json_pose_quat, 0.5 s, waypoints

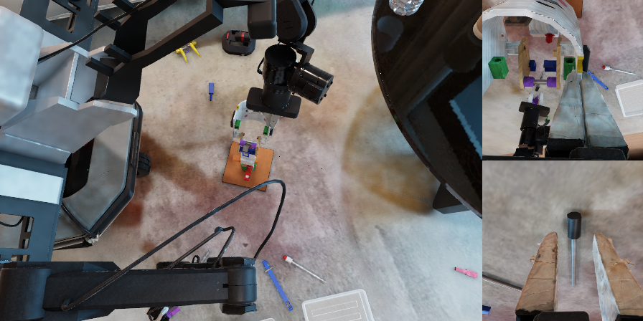R 149 -325 36, -2 -3 -100, -80 60 0, 27. L 365 23 310, -3 -16 -99, 97 -23 1, 4. Camera 298 -308 987, 0 33 -94, 100 0 0
{"right": {"position": [0.149, -0.325, 0.036], "rotation": [0.017, 0.450, -0.893, 0.007], "gripper": 0.027}, "left": {"position": [0.365, 0.023, 0.310], "rotation": [0.055, 0.783, 0.616, -0.064], "gripper": 0.004}}

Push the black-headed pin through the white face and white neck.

{"right": {"position": [0.148, -0.326, 0.013], "rotation": [0.016, 0.452, -0.892, 0.006], "gripper": 0.023}, "left": {"gripper": 0.000}}
